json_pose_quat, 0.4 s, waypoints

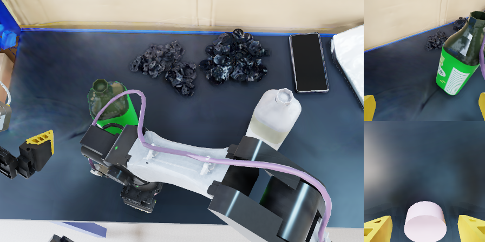R 167 99 17, -1 -1 -100, 94 -33 0, 58. L 240 303 200, 79 -45 -42, -50 -87 1, 93. Camera 1 -2 815, 37 4 -93, 1 -100 -4
{"right": {"position": [0.167, 0.099, 0.017], "rotation": [0.002, 0.815, 0.579, -0.006], "gripper": 0.058}, "left": {"position": [0.240, 0.303, 0.200], "rotation": [0.141, 0.815, -0.215, 0.519], "gripper": 0.093}}

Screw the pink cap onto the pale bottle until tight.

{"right": {"position": [0.168, 0.098, 0.020], "rotation": [0.002, 0.812, 0.584, -0.004], "gripper": 0.023}, "left": {"rotation": [0.143, 0.816, -0.216, 0.517]}}
